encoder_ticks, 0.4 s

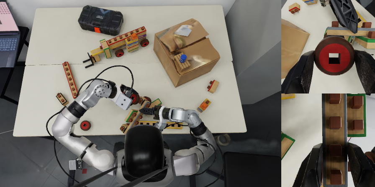R joints -29 -43 13 -26 -33 -45 52, 229 -5 145, 23 84 -50, -12 53 84, 31. L joints -95 74 -72 -5 -41 -8 -66, 268 39 214, -5 -70 -71, -72 52 -46, 51. Camera 14 3 1034, 32 0 -95, -2 -100 -1
1716,1561,2193,1748,1669,1534,2635,31,962,2885,1233,1987,1579,1957,1300,51

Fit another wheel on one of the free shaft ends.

1716,1561,2193,1748,1669,1534,2635,0,973,2858,1219,1980,1604,1966,1330,11
